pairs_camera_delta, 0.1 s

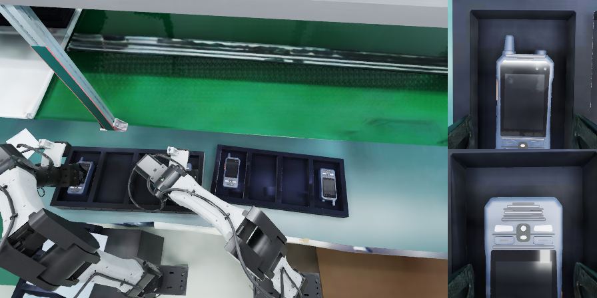R -143 97 790, -1 -1 100, 100 4 1, 73. L -493 78 752, -1 2 100, 100 1 1, 73. Camera 837, 2 -42 -91

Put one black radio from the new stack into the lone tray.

R: position x=+2 y=+12 z=+24 rotation rx=-1.0 ry=+1.1 rz=+0.0 grip=-1 | L: position x=+0 y=+0 z=-1 rotation rx=+0.1 ry=-0.1 rz=+0.0 grip=-1
